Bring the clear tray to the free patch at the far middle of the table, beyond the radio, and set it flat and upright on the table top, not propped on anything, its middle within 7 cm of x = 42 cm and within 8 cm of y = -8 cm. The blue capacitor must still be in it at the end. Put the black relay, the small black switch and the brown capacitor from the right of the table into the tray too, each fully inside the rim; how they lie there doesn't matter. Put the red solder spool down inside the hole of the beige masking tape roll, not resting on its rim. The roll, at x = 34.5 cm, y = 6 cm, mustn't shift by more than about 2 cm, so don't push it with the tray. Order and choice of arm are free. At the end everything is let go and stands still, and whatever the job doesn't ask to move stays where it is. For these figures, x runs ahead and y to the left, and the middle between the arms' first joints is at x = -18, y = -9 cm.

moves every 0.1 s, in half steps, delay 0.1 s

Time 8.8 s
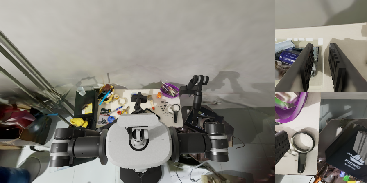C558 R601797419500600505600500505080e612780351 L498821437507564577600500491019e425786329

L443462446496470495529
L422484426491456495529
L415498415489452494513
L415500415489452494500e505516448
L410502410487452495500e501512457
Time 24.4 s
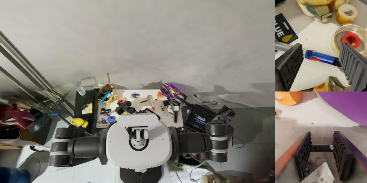C558 R564822419491586551598499519026e647766346 L447814402451574547569500572045e418792321

R406484517502508501490
R378496515499510502490
R366498520499512502490
R360496522501510503490
R362492523501508503490
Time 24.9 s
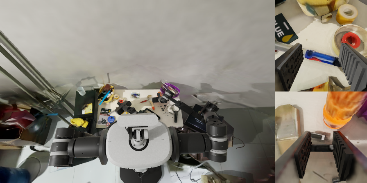C558 R539819424496585552600499509026e621770357 L447814402451574547569500572045e418792321

R364490524499510502490
R366490525499512502490
R366488525499512502490
R367488523499510502490e349476497
R382492520499508502490e367472493
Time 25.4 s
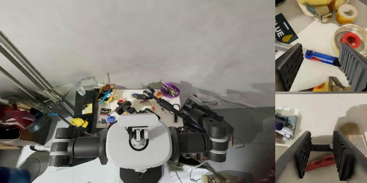C558 R506818431502586552600498498026e585769362 L447814402451574547569500572045e418792321

R398500511498508504490
R434508507499506502490
R468516501
R488512500
R498502499
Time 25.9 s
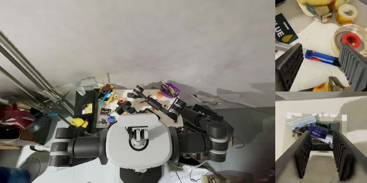C558 R489820434504586551600499493026e564763360 L447814402451574547569500572045e418792321

hold
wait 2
R499508502
R496516503500502500490
R499522502
R498522499
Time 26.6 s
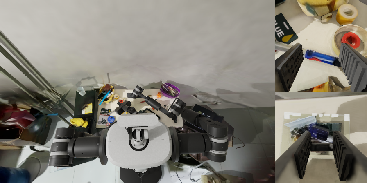C558 R488822435504586551600499493026e563763360 L447814402451574547569500572045e418792321

R501520498
R500518500
R500510500500500500514e502494508
R499504497500500500507e502494508
hold
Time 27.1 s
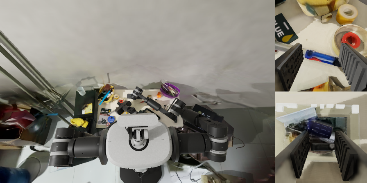C558 R488826434504586551600500492033e563763360 L447814402451574547569500572045e418792321

hold
hold
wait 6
R502484501
R502468501
R514454499500510500500
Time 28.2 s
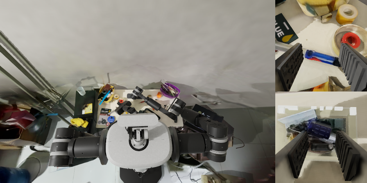C558 R488824435504586551600500492033e563763360 L447814402451574547569500572045e418792321

R530446496500518500500
R541464495502540501487
R554482493501560503487
R558492486498564504495
R563500484496564503500
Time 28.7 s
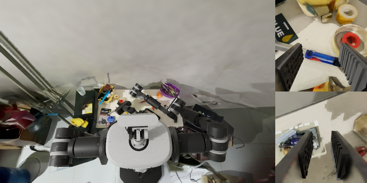C558 R500815433522586547590501457021e561761361 L447814402451574547569500572045e418792321

R566502484497566501500e485484507
R566502484499566502500e492482511
R568500487499564502500
R571502487497566501500
R574504486497566501500
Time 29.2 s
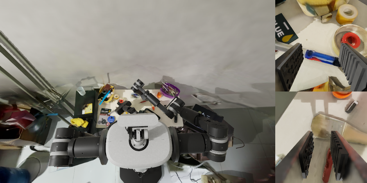C558 R518816429543587524547501412021e558758362 L447814402451574547569500572045e418792321

R575506484498566504500
R564514487498556504500
R549520493497546501500
R534524496498524499500e520498513
R525526496e530510507
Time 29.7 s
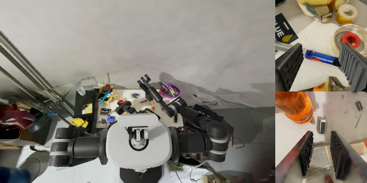C558 R534819425548588499497500400021e559757365 L447814402451574547569500572045e418792321

R520514502
R507506499
hold
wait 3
R506512501501498503500
R511524504500496504500
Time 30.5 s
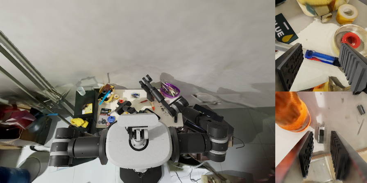C558 R537822425548588498496500400021e563758366 L447814402451574547569500572045e418792321

R515526501
R514522499
R512520500
R510520499
R507510499e513500505
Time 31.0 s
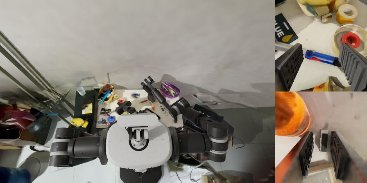C558 R540827426547588499497500400021e566761365 L447814402451574547569500572045e418792321

Re511498506
R504500502500500500479
R500500500500500500479
R500500500500500500493
R500500500500500500493
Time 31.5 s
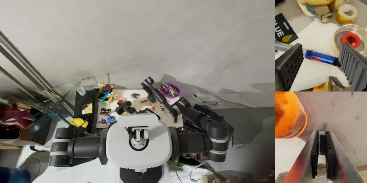C558 R541829425546589498497499400008e567761365 L447814402451574547569500572045e418792321

R500500500500500500493
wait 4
R500486500
R500472500
R489454503502496501493
R479440505502494501493
R461456508503470499493
R447478510504446497493
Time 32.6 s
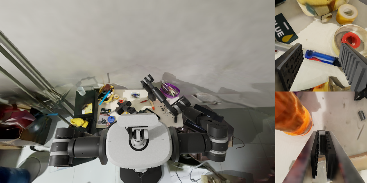C558 R538819426547588501503500400008e567760366 L447814402451574547569500572045e418792321

R433494506505438496493
R424502509504438497493
R416504509502436496493e491492500
R413504509503436495493
R415500513505436496493
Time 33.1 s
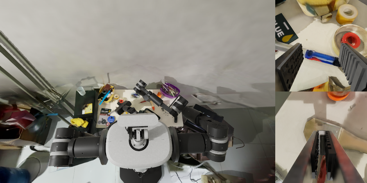C558 R519818429539587530558501419008e565759365 L447814402451574547569500572045e418792321

R415500510504436497493
R418498512504436497493
R419496515504436497493
R414490519504438497493
R412488523502440496493
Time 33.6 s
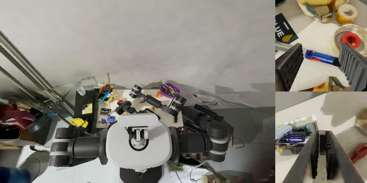C558 R495818433516585550595501468008e564758366 L447814402451574547569500572045e418792321

R428494520502448496493
R446500516503456499493
R469508511503474499493
R490516506501492498493
R496512500
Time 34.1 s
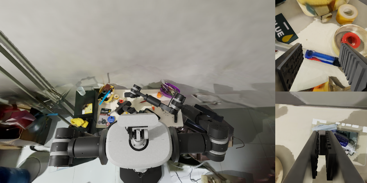C558 R480818437497584554600500506008e564755368 L447814402451574547569500572045e418792321

hold
hold
hold
R500508500500498500493
R502518501
R504524502
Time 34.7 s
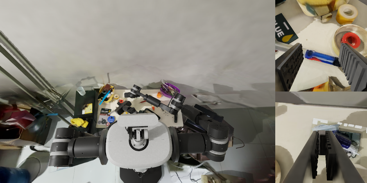C558 R479820437496584554600500507008e563755367 L447814402451574547569500572045e418792321

R503524499
R501522498
R501520498
R500512500500498500514
R501504498500498500506
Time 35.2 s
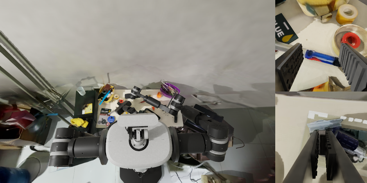C558 R480825437496584554600499508008e563756366 L447814402451574547569500572045e418792321

hold
hold
hold
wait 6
R500484500
R502468501
